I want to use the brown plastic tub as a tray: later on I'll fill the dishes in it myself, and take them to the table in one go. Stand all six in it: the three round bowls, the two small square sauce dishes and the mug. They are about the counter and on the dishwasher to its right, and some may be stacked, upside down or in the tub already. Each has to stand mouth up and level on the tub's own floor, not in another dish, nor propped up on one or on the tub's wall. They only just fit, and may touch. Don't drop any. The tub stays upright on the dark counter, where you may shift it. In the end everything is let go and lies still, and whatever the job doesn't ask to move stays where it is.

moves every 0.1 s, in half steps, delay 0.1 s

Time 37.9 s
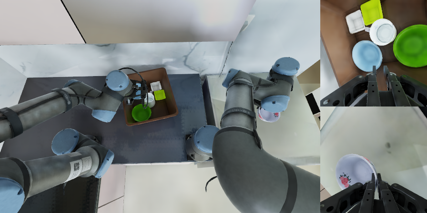C566 R626695331520598492425520563006 L460698352499596529498529404019

R362466551505520510494 L416460462470498504500
R361470547503520512494 L409468460468500500500
R359472545501522512494 L413472460468500498500
R357476538499522512494 L432476469476500494500
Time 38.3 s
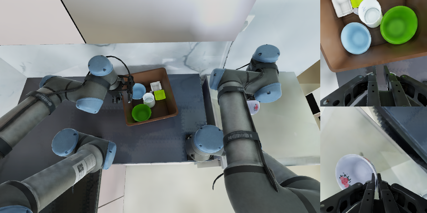C566 R601690340512599493433513573006 L445691345498599510498510401019

R355476534497522510494 L451480479482498495500
R354480530495522508494 L477488490492498497500
R352482526493524508494 L490494497
R352484522492524505494
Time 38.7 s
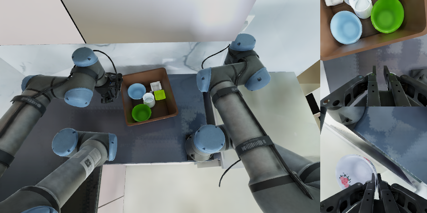C566 R574686346505599490444511582006 L437688341500600500498500400019

R352486518490524505494
R351490514488522501494
R351492510488524501494
R349496506486524497494
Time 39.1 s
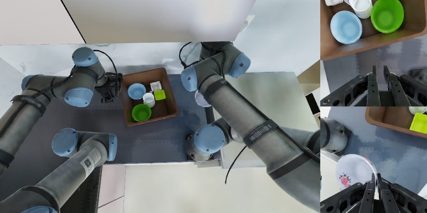C566 R547683349501599483456515589006 L437688341500600500498500400019

R349498504484524495494
R350508498483524491494
R352514496485524489494
R364532491487524487494
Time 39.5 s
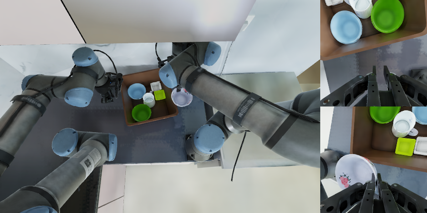C566 R520684350501596474471526592006 L437688341500600500498500400019

R374544491487520487494
R416554492491514489494
R450554497494508494494
R486534497
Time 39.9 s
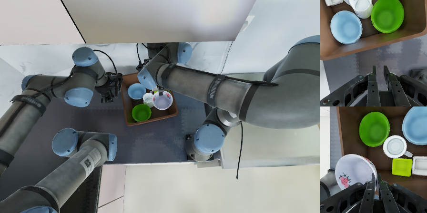C566 R500691348505594467484534593006 L437688341500600500498500400019

R494516496
R500502498
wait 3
R500520498500500502494
R500538500502502504494
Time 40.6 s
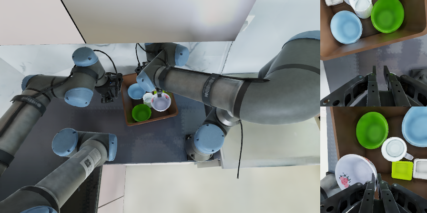C566 R499695348505594466485534593006 L437688341500600500498500400019

R500560500504502506494
R500566500504504506494
R500566498
R500560500
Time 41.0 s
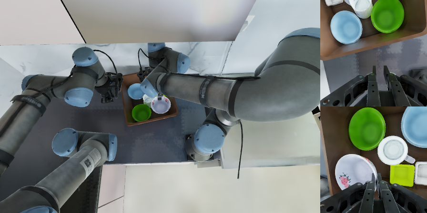C566 R499705348501595468485532594006 L437688341500600500498500400019

R500550500
R500544500
R500532500
R500524500
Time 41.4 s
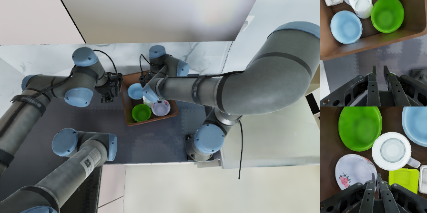C566 R499714348501595468486532594006 L437688341500600500498500400019

R500518500
R500518500
R500512500
R500506500
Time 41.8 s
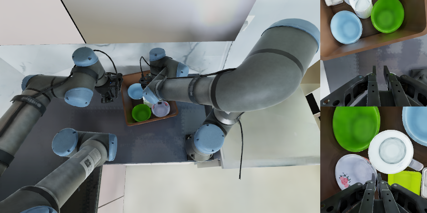C566 R499717348501595468486532594006 L437688341500600500498500400019

hold
hold
R500500500500500500514
R500500500500500500513
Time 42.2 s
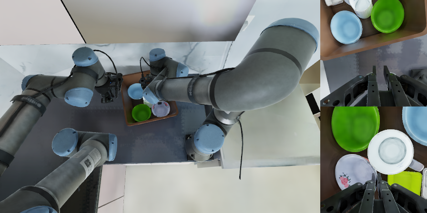C566 R499718348501595468486532594006 L437688341500600500498500400019

R502480506500500500513
R501462512
R499432516
R497416516
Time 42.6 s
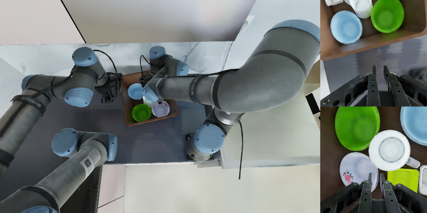C566 R499714349501595468486532594019 L437688341500600500498500400019

R492408524516494501528
R488412533530488502528
R483426537542484503540
R481432537542484505540
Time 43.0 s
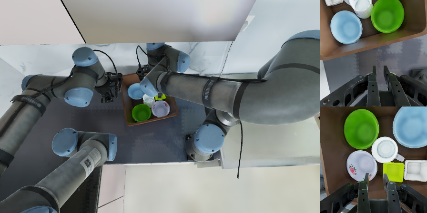C566 R498699354502598479481521596040 L437688341500600500498500400019

R486450529536488504540
R491462521526492504528
R495482512512498503515
R498492504
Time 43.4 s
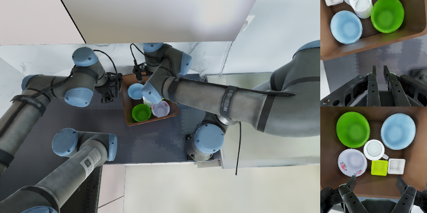C566 R495690359500600499475501597087 L437688341500600500498500400019

hold
hold
hold
hold
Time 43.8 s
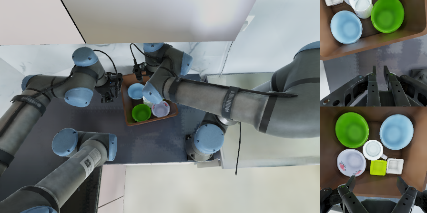C566 R495690359500600500475500597088 L437688341500600500498500400019

hold
hold
hold
hold
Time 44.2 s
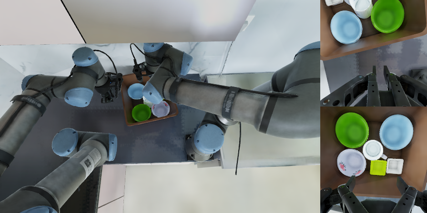C566 R495690359500600500475500597088 L437688341500600500498500400019

hold
hold
hold
hold
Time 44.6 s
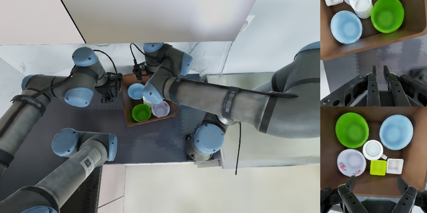C566 R495689359500600500475500597088 L437688341500600500498500400019

done
